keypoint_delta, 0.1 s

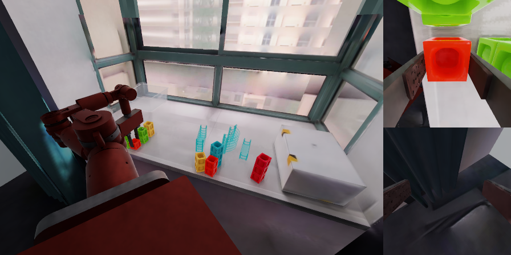R 690 688 -108, 65 65 40, 53 0 -85, 94. L -314 545 675, 1 100 0, 36 -1 93, 44. Base. Head 58 33. Camera 589, 0 55 84, 100 0 0

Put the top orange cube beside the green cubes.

R500500500 L500506500498500493503500506 B500500500 E499500
